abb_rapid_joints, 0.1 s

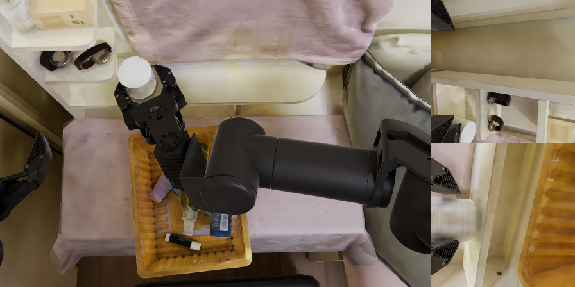R joints -55 -16 85 -94 101 -15 58, 504 149 133, 77 33 -54, -41 91 -2, 63. L joints 44 25 28 -143 40 29 -2, 393 331 231, 94 -13 -32, -12 -99 7, 108. Camera 165 -4 950, 25 1 -97, -2 -100 -2
T_ROB_R: MoveAbsJ [-54.9,-15.6,84.9,-93.9,101.3,-15.3,58.3], vmax, fine, tool0;
T_ROB_R: g_MoveTo 62.6;
T_ROB_L: MoveAbsJ [43.7,25.4,27.7,-143.2,40.4,28.7,-1.9], vmax, fine, tool0;
T_ROB_L: g_MoveTo 108.0;

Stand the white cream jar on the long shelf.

T_ROB_R: MoveAbsJ [-54.2,-15.7,85.4,-93.7,102.2,-14.5,57.9], vmax, fine, tool0;
T_ROB_R: g_MoveTo 46.4;
